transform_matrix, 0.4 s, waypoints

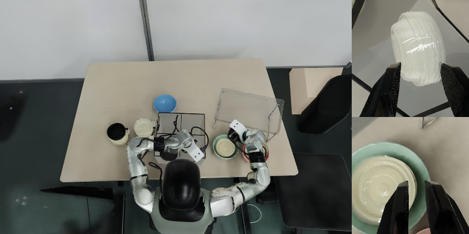R 342 -242 95, 35 41 -84, 77 -64 1, 17. L 260 -30 127, 14 -19 -97, -64 73 -24, 41. Camera -122 11 1078, 50 3 -86, 5 -100 -1
right matrix: 0.537 0.768 0.349 0.342 0.649 -0.640 0.410 -0.242 0.538 0.006 -0.843 0.095; gripper: 0.017
left matrix: -0.759 -0.636 0.140 0.260 -0.651 0.734 -0.195 -0.030 0.021 -0.239 -0.971 0.127; gripper: 0.041

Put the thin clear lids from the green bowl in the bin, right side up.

right matrix: 0.534 0.769 0.351 0.342 0.650 -0.639 0.412 -0.245 0.541 0.008 -0.841 0.071; gripper: 0.018
left matrix: -0.755 -0.641 0.142 0.264 -0.656 0.728 -0.199 -0.031 0.024 -0.244 -0.970 0.100; gripper: 0.000
